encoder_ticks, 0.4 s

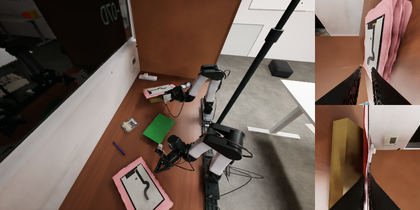R joints 4 94 21 50 40 -71, 363 -330 117, 75 -58 -30, 19 -25 95, 6. L joints -20 94 17 38 -62 53, 303 293 90, 65 70 -31, -19 -25 -95, 20. Camera 257 492 835, 15 -67 -73, -98 -21 0
2091,3121,2291,2615,2500,1246,6,1818,3120,2239,2483,1347,2654,20

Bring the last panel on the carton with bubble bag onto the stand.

2092,3099,2302,2613,2507,1245,0,1817,3120,2239,2483,1347,2654,20
